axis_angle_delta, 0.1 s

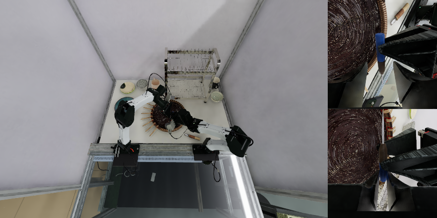R 246 -46 140, 47 71 -53, 41 35 84, 14. L 238 -16 140, -28 -66 -70, -56 -48 68, 50. Camera -190 -4 979, 50 2 -87, 1 -100 -2

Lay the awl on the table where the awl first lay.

right position: 0.0 0.0 0.0; gripper: 0.0
left position: 0.4 0.6 0.9; rotation: -0.42 -0.61 -0.67 0.1; gripper: 5.0
